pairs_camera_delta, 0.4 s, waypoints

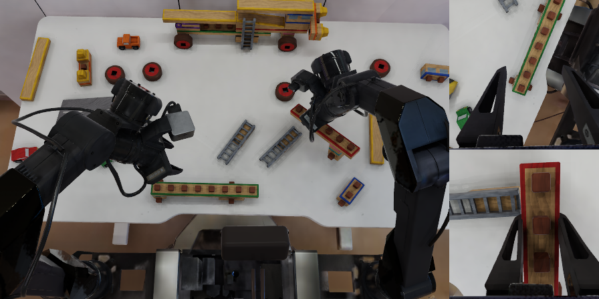R 209 -77 958, -21 15 97, 74 -62 25, 31. L -101 17 759, 44 17 88, 38 86 -35, 53. Camera 954, 0 -32 -95

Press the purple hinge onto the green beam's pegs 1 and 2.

R: position x=-55 y=+36 z=-26 rotation rx=+2.7 ry=-8.4 rz=-12.6 grip=-31 | L: position x=-113 y=-43 z=-37 rotation rx=-5.0 ry=-15.0 rz=-20.1 grip=+1
